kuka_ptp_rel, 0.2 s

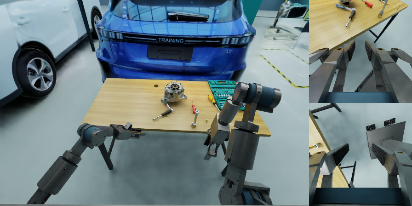R joints 134 -109 -76 -94 -29 132 86, 399 -247 191, 1 3 -100, -97 24 0, 66. L joints -98 -96 120 -96 -14 62 12, 567 70 100, 47 -55 -69, -68 -72 11, 29. Torso joints 138. Base. Camera 50 -1 818, 73 0 -68, 0 -100 1

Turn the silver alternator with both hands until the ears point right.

R: GRIP(67.6)
L: PTP_REL {A1 -7.00, A2 -2.99, A3 6.03, A4 4.25, A5 -10.84, A6 4.26, A7 10.55}
L: GRIP(29.2)
